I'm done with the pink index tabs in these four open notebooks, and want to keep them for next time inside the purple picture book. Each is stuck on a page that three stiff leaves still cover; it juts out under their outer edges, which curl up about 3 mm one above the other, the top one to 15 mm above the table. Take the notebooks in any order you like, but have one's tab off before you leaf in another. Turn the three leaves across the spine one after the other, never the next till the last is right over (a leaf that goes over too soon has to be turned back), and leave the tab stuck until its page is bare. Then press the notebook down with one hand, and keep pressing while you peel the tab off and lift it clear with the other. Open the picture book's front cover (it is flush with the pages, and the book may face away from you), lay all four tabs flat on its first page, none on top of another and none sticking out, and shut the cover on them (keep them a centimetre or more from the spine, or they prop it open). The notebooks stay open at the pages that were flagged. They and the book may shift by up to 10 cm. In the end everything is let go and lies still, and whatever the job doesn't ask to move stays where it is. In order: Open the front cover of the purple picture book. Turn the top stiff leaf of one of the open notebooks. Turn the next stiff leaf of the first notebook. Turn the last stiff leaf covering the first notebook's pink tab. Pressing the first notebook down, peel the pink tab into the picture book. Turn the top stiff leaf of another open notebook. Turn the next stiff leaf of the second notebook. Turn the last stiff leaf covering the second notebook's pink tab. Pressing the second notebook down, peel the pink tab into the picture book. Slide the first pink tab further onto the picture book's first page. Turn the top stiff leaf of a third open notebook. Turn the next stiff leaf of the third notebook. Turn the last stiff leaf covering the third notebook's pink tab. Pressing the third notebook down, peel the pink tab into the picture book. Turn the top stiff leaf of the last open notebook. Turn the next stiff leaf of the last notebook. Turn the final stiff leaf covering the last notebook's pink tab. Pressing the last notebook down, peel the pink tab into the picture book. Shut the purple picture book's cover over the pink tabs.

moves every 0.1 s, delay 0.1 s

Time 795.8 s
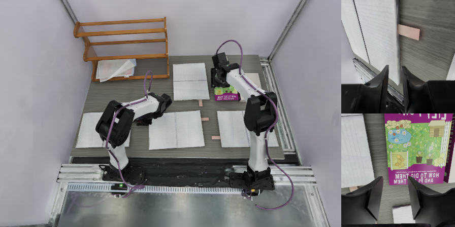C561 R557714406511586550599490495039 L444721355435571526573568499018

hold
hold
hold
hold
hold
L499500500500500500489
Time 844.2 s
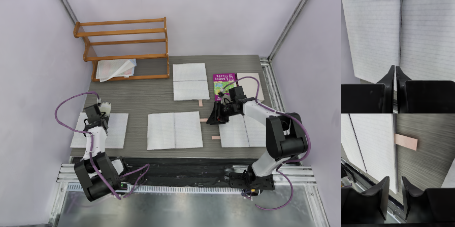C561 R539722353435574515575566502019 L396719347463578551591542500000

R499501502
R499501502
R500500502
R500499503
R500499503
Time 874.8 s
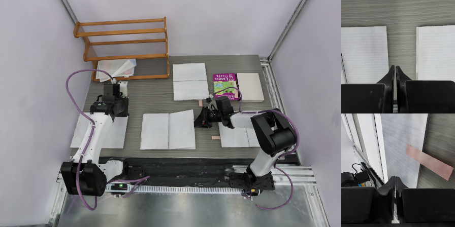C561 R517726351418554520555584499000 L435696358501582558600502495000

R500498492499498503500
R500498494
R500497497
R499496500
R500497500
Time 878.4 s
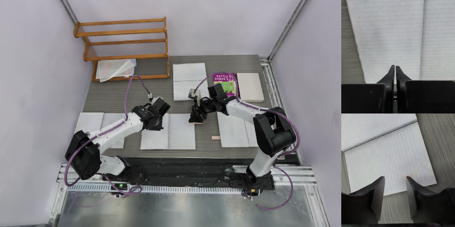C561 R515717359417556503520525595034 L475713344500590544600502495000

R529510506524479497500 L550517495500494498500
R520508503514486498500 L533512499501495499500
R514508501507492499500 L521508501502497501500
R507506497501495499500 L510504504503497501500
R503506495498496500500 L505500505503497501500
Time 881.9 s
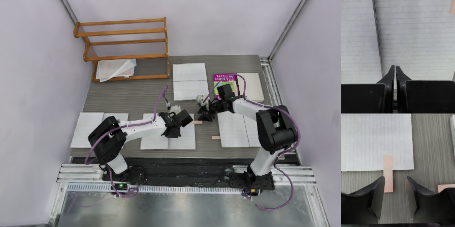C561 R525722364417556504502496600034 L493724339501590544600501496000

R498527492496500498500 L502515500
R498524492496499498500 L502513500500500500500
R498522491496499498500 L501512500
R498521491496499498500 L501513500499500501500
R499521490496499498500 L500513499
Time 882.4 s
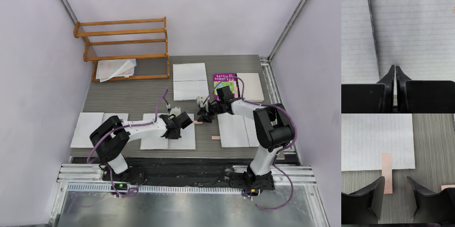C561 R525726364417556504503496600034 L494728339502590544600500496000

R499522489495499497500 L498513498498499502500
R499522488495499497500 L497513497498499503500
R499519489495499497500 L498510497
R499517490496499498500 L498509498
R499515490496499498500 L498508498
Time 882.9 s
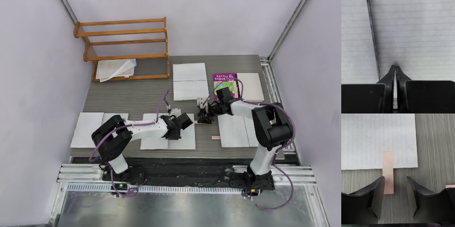C561 R525728363417556504503497600034 L493730339501590543600501496000

R499514491496499498500 L498508498
R499514490496499498500 L498508498
R499514490496499498500 L498508498
R499513491496499498500 L498508498
R499509494498500498500 L498508498
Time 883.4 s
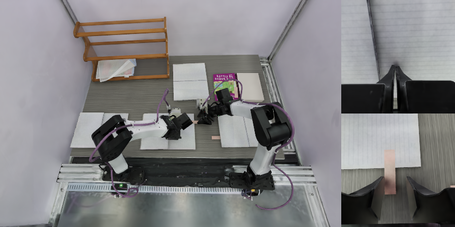C561 R525731362418557502502500600034 L493730339501590543600501496000

R499503498 L498508498
L498508498
L498508498
L498508498
L498508498
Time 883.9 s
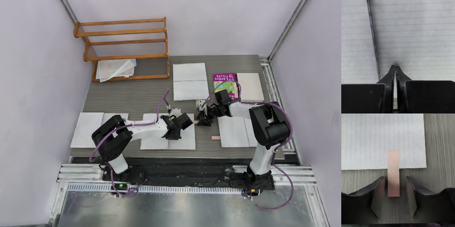C561 R524732361418557501501500600034 L493730339501590544600501496000

R502501499500501499477 L498508498
R501501497500500499477 L498508498
R502501496499500499483 L498508498
R502501495498500499493 L498508498
R502501495498500499493 L498508498
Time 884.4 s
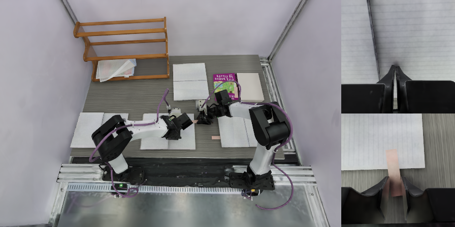C561 R524732361418557502502499600019 L493730339501590544600501496000

R502501495498500499493 L498508498
R502501495 L498508498
R502501495 L498508498
R502498494497500498490 L498508498
R503494493496500498490 L498508498
R502489494496500498504 L498508498
R500483495496500499500 L498508498
R497477499 L498508498
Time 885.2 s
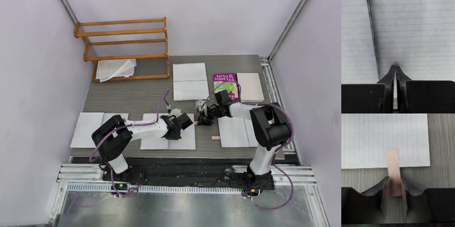C561 R525732358419559500502503600018 L493730339501590544600501496000

R494472504 L498508498
R492463508502501502500 L498508498
R490456511504500502500 L498508498
R496450517505502503500 L498508498
R502447521505503503500 L498508498
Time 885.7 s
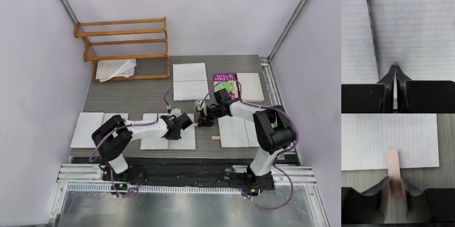C561 R524726355421561496502509600018 L493730339501590544600501496000

R522452536506511503500 L498508498
R539456551506518503500 L498508498
R559463566507529503500 L498508498
R569467575507536502500 L498508498
R573470575508541502500 L498508498
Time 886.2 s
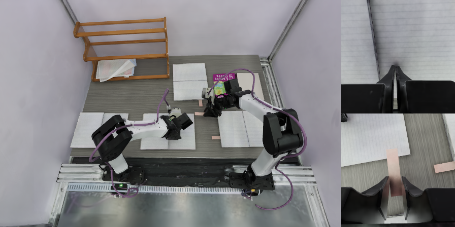C561 R535715366422561511520508598018 L493730339501590544600501496000

R574469579510544501500 L498508498
R577469580512547501500 L498503498
R580470579512550500500 L497499499
R582472577512551500500 L499488501501499501500
R585474575511551499500 L502477504502499500500
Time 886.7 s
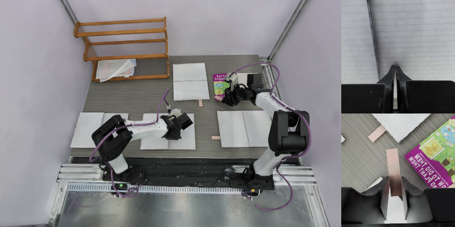C561 R563714386441564549568507573018 L493730339500590544600501496000

R586478574510550499500 L507465508504499497500
R588481574509549498500 L512454512506499495500
R587484572509545498500 L514458513507499493500
R587484569509542498500 L512465511507500493500
R583482568510535498500 L507476507505500495500
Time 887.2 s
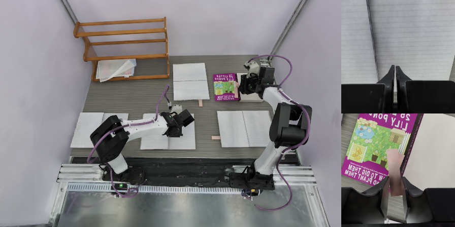C561 R590714405478566572596504526018 L496724341502589545600499497000

R580481566511529497500 L504482505504500497500
R564487556512520497500 L504483505503500497500
R550496544511513497500 L504483505503500497500
R532503527509508497500 L504483505504500497500
R522503521508504498500 L504484505503500497500
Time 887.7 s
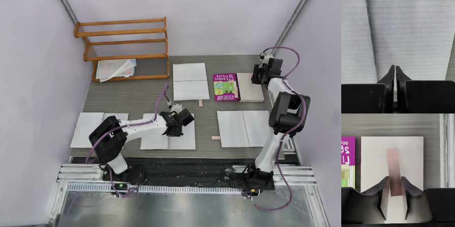C561 R610718420500565576600502498018 L496722341503589546600498497000

R517492519509503497500 L504486505503500498500
R516485519510502497500 L503492503
R515484518510502497500
R516485517510502497500 L498503499
R516485517509502497500 L498503498
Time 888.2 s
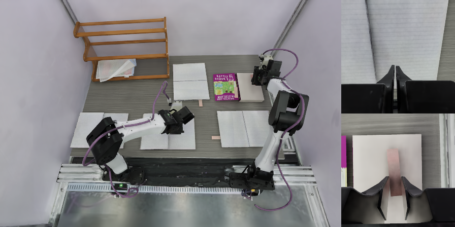C561 R612721421501565576600502497018 L497718343505587549600496497000

R515486516509502497500 L499503499
R512487515508502498500 L499503499
R511487513507502498500 L499503499
R509487510506501498500 L499503499
R505489507504501499500 L499503499
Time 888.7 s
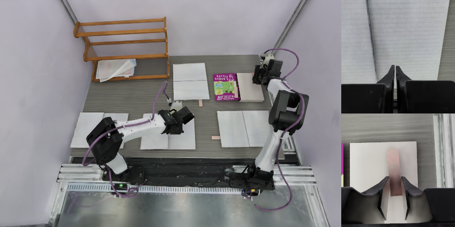C561 R614719424503561579600500496018 L497718343505587549600496497000

R501494504 L499503499
R499498501 L499503499
R498501499 L499503499
R498503498 L499503499
R498503498 L499502499
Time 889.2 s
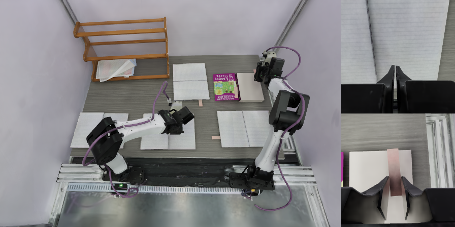C561 R615717426504558581600500495018 L497718343505587549600496497000

R498503498 L499502499
R499503498 L499502499
R499503498 L499502499
R500503498 L499502499
R499503498 L499502499
R500503498 L499502500
R499503498
R500502498
R499502498
R500501499
R500501499
hold
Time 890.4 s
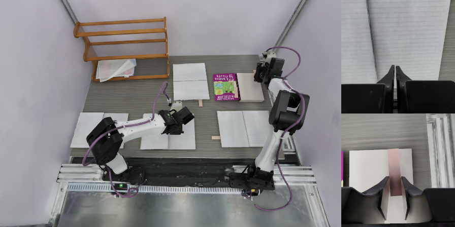C561 R615717425504559581600500495018 L497718342505587549600497496000

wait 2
R500502501501499499500
R501504503503499499500
R501510503
R501515502
R501519501
R501518500
R501513501
R501509500501499499500
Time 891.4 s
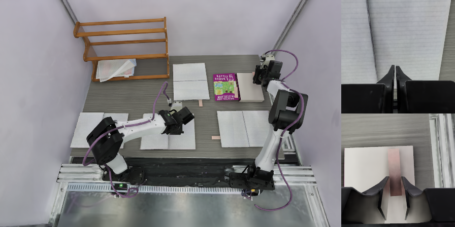C561 R615722425504559581600500495018 L497718342505587549600497496000

R501509500
R501510498500499500500
R500511498
R500510498
R500508499
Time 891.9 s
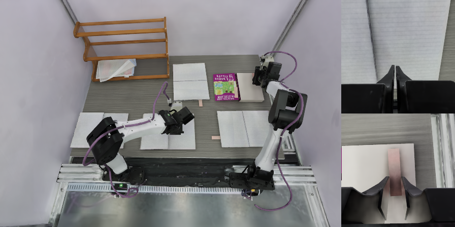C561 R615724425504559581600500495017 L497718343505587549600497496000

R501506499
R501504499
R500504499
R500502500
hold
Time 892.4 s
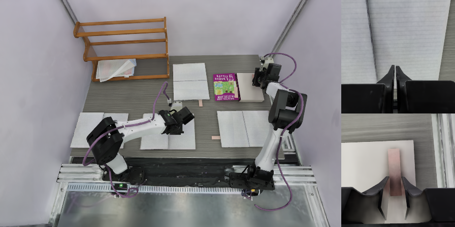C561 R616726424504559581600500495017 L497718343505587549600497496000

R499499501
hold
hold
hold
hold
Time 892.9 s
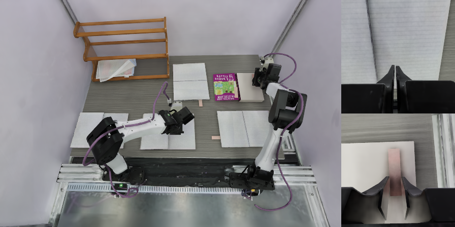C561 R615726425504558581600500495017 L497718343505587549600497496000

R500500500499500500516
R500500500499500500516
R500500500499500500513
hold
hold
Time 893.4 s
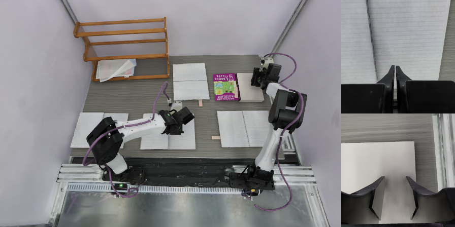C561 R615726425503558581600500496032 L497718343505587549600497496000

hold
hold
R500498501
R500497502
R501496502
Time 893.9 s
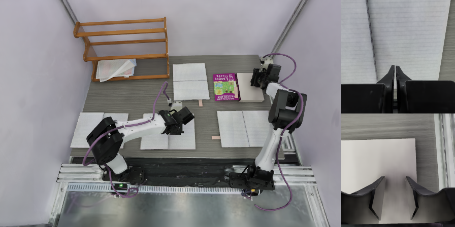C561 R615727424503560580600500496032 L497718343505587549600497496000

R501496503
R500497502
R500497501
hold
hold
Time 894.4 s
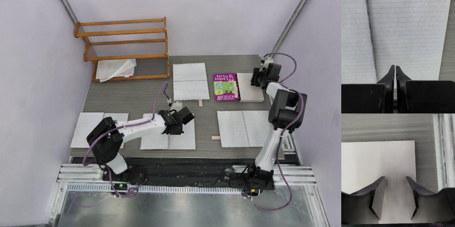C561 R615726425503559580600500496032 L497718343505587549600497496000

R500497498499501500511
R500495496497501500511
R497483493497502500508
R495470490498503499500
R479468478497504497500
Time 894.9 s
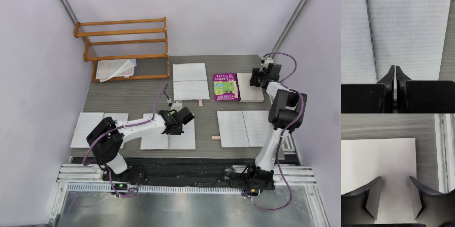C561 R615727423503562579600501496043 L497718343505587549600497496000

R465465466497506495500
R447469457496504494500
R436481451494503495500
R444493456494503497500
R456502459494504498500
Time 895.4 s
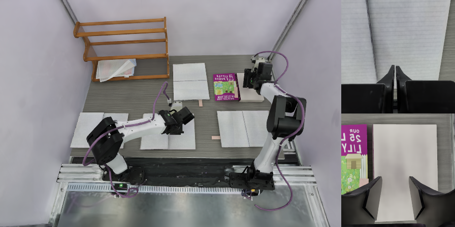C561 R598717413505565576600495497043 L497718343505587549600497496000

R473504469495504499500
R483501476497503500500
R492497484499503500500
R497495487500503500500
R498495490501503500500
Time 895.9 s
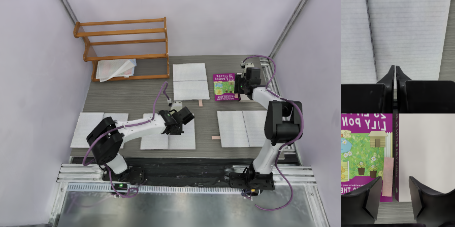C561 R588719405505569572600494499043 L497718343505587549600497496000

R498495491501503500500
R498496491501503500500
R498494492501503500500
R498493494
R499494498
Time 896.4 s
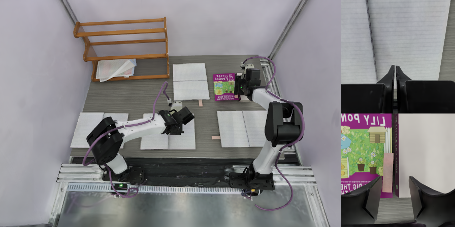C561 R588719403506569572600493497043 L497718343505587549600497496000

R500498499
R501503498
R500505499
R500503500
hold
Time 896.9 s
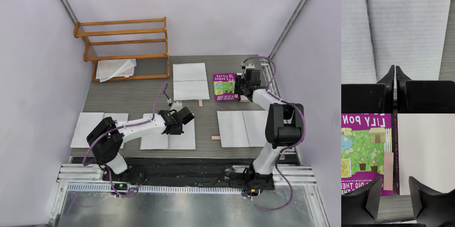C561 R588717403508568573600494496043 L497718343505587549600497496000

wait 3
R500502502501502500500
R501503503501504500500
R498508504502506500500
R496513505502507500500
R495520505501505500500
R497526503
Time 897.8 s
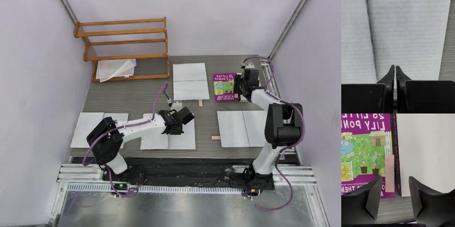C561 R587717404511567574599493492043 L497718343505587549600497496000

R500525501499501500500
R502521500
R502516501
R502514502
R501515500499500500500
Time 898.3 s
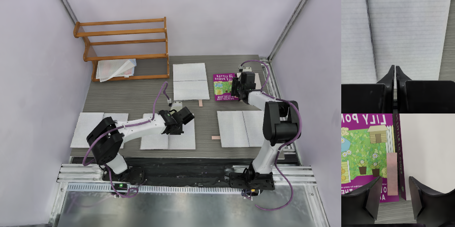C561 R586723404511567573599493491043 L497718343505587549600497496000

R502517499
R502517498497500499500
R502515498
R502513498
R502510498
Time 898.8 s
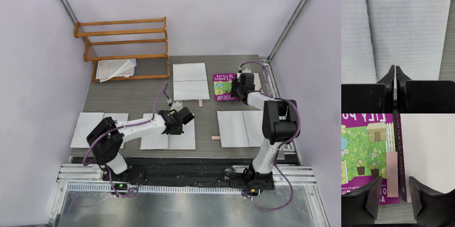C561 R586726403511567573599493491043 L497718343505587549600497496000

R501509499
R502509499
R502509499
R501509498
R501506499
R502506498
R501505498
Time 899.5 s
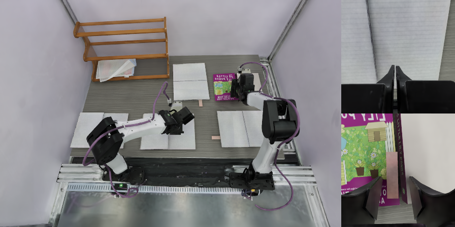C561 R586727404511567573599493491043 L497718343505587549600497496000

R501505497
R501505497
R501505497
R501505497
R501505497
R501505497
R501505497498500500469
R501504497498500500469
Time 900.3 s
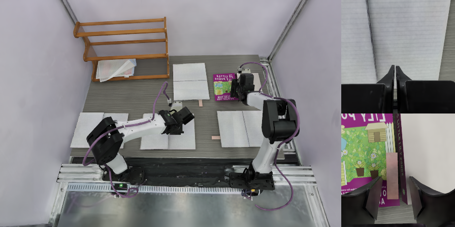C561 R586727404511567573599493491039 L497718343505587549600497496000

R502505496498501500477
R502505496498500500495
R501505495497500501495
R501505495497500501495
R500505495497500501505
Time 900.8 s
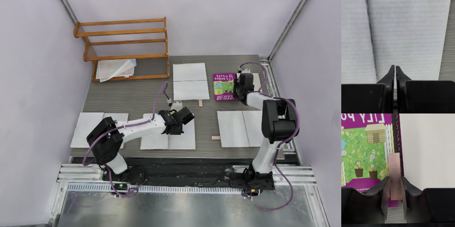C561 R586727404512566574599493490017 L497718343505587549600497496000

R499505495
R499505495
R499505496
R499505496
R499505496
R499505496
R500504496
R500503497
R500498494496500500500
R500493491495500500500
R500485491495500500500
R500477491495500500500
R499470493497499500500
R499461497
R499454505504498501500
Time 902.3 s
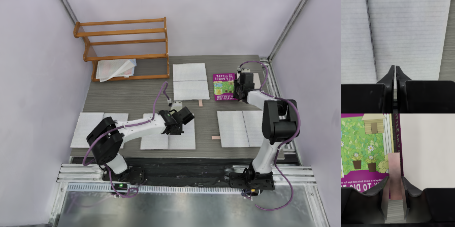C561 R586727400513573567599491491017 L497718343505587549600497496000

R500446514507497502500
R508444532511495504500
R516442549515494504500
R527445564518495504500
R531457569517495504500
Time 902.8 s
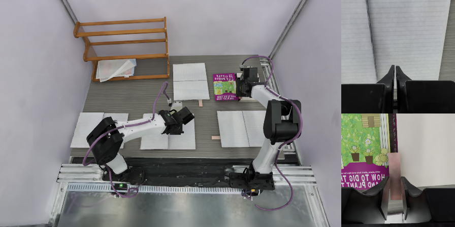C561 R589722401509579561600494493017 L497718343505587549600497496000

R530466565515495503500
R528466563515495502500
R523463557517495501500
R519460554519496500500
R511462542518496499500
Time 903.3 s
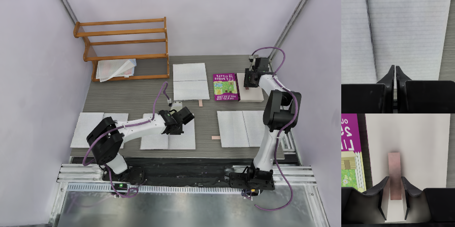C561 R601725416504579561600500493017 L497718343505587549600497496000

R506464535517497499500
R503462530517497498500
R503458530518498498500
R503456530518498498500
R503456530518498498500
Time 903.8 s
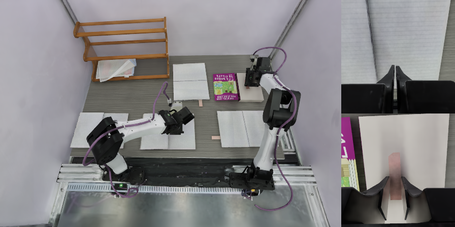C561 R603727418503579561600501494017 L497718343505587549600497496000

R503456530518498498500
R503456530518498498500
R504457530518498497500
R504459528517499497500
R504466522514499498500
R503473515511500498500
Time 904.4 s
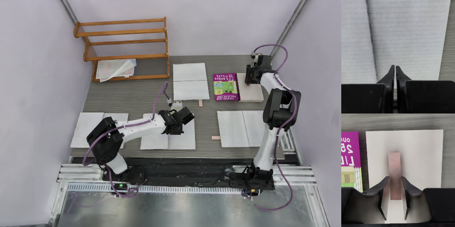C561 R603722423502574567600501496017 L497718343505587549600497496000

R502479509507500499500
R501484505505500499500
R500492502
hold
R500505498
